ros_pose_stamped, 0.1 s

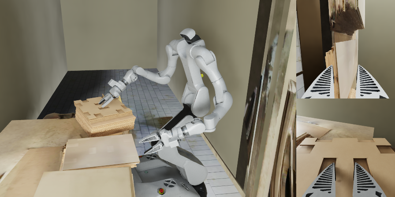R 459 -257 150, 79 13 -60, 16 -99 0, 57. L 352 442 127, 89 -25 -37, 35 -10 93, 71. Base. Camera 789 1705 912, -32 -88 -34, -94 34 0
right_pose: {position: {x: 0.4591, y: -0.2566, z: 0.1498}, orientation: {x: -0.892, y: -0.074, z: -0.444, w: 0.035}}
right_gripper: {position: 0.0567}
left_pose: {position: {x: 0.3521, y: 0.4418, z: 0.1267}, orientation: {x: 0.660, y: 0.498, z: 0.340, w: 0.447}}
left_gripper: {position: 0.0709}
base: {forward: 0.0000, left: 0.0000, turn_left: 0.000}

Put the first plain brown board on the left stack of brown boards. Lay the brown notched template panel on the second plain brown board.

right_pose: {position: {x: 0.4592, y: -0.2569, z: 0.1459}, orientation: {x: -0.892, y: -0.074, z: -0.444, w: 0.035}}
right_gripper: {position: 0.0471}
left_pose: {position: {x: 0.3387, y: 0.4453, z: 0.1336}, orientation: {x: 0.659, y: 0.498, z: 0.341, w: 0.449}}
left_gripper: {position: 0.0720}
base: {forward: -0.0003, left: -0.0001, turn_left: 0.000}
